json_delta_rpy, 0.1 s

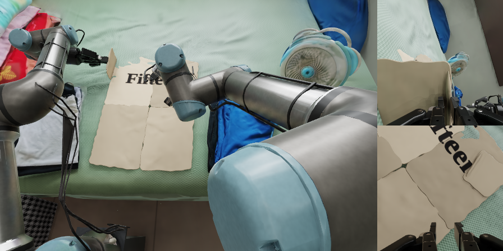R 546 49 125, 27 -4 -96, 75 -62 24, 30. L 754 397 104, -2 -99 -15, -29 -14 95, 14. Camera 79 0 814, 45 2 -89, 2 -100 -1

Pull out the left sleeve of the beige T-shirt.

{"right": {"position": {"x": 16.0, "y": 3.7, "z": -4.5}, "rotation": {"roll": 0.7, "pitch": 1.3, "yaw": -3.4}, "grip": 0.35}, "left": {"position": {"x": -0.2, "y": -2.9, "z": 0.1}, "rotation": {"roll": 4.6, "pitch": 0.9, "yaw": 0.9}, "grip": 0.41}}
